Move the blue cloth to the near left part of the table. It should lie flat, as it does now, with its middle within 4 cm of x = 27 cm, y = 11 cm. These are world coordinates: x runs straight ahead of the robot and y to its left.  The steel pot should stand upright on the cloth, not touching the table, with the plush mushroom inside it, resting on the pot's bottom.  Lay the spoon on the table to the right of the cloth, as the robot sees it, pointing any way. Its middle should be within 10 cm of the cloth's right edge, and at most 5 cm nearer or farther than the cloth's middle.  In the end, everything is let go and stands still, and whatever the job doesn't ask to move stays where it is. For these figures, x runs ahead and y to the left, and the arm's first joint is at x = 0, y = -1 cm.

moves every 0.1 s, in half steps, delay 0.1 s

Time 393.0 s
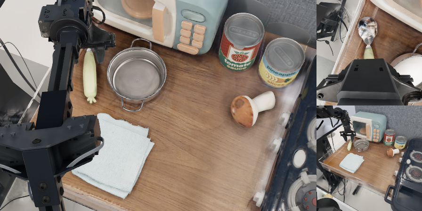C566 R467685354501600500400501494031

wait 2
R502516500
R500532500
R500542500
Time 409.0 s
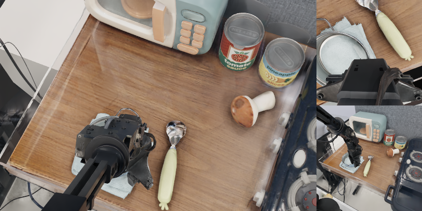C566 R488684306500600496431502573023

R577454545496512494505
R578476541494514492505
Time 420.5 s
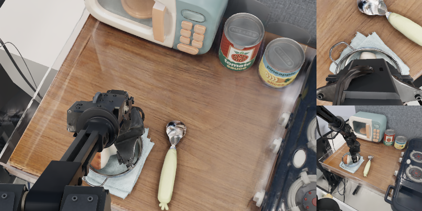C566 R485688316500600499462501593035

R504406504
R487400509504500500510
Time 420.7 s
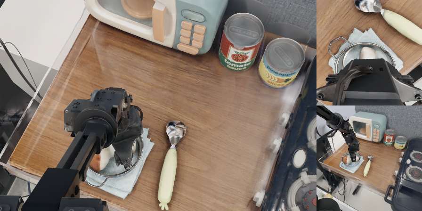C566 R484682315499600496462503592035

R471406510504500500510
R468432506504498498512
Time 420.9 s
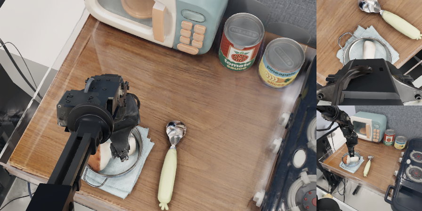C566 R483674315498600496463503593042

R468452506504498498507
R482472501
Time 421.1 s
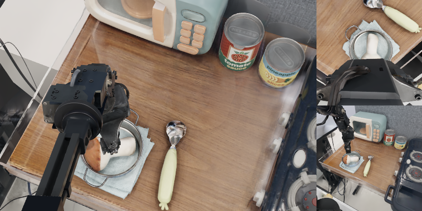C566 R480669316498600497463502593049

R496482504
R502486502
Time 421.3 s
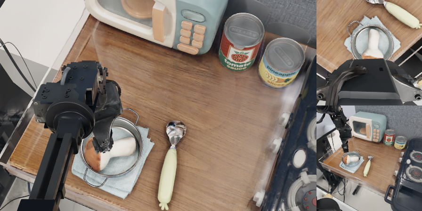C566 R478668316498600498463502593051

R502486502
R504488500
R504488502
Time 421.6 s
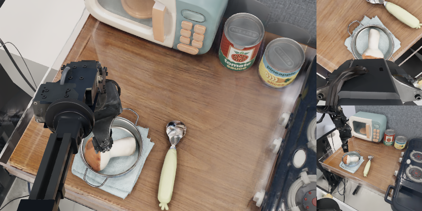C566 R478667316498600498463502593051

R502492502
R502494500
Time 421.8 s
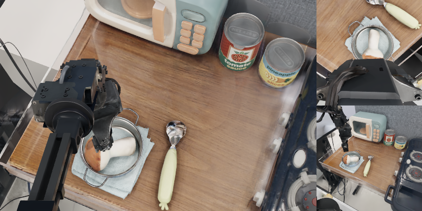C566 R478666316499600498462502593051

hold
hold
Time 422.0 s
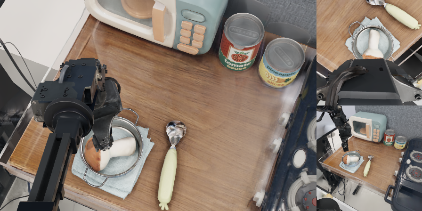C566 R478666316499600498462501593051

hold
hold
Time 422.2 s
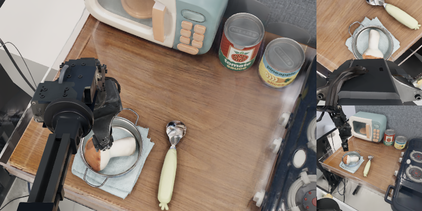C566 R478666316499600498462501593051

hold
hold
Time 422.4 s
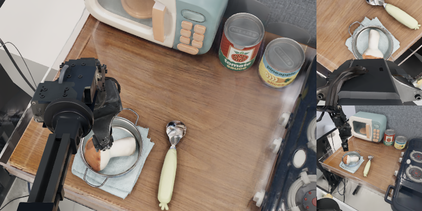C566 R478666316499600498462501593051

hold
hold
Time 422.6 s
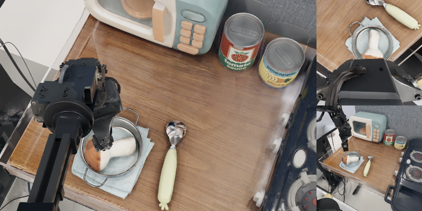C566 R478666316499600498462501593051

hold
hold
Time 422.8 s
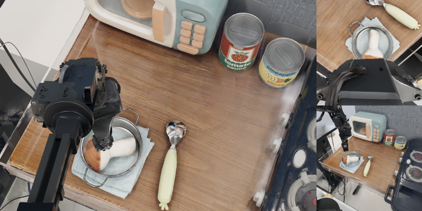C566 R478666316499600498462501593051

hold
hold
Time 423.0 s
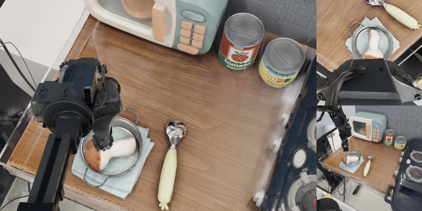C566 R478666316499600498462501593051

hold
hold
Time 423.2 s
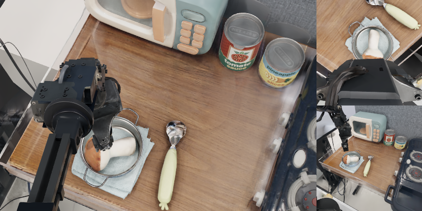C566 R478666316499600498462501593051

done
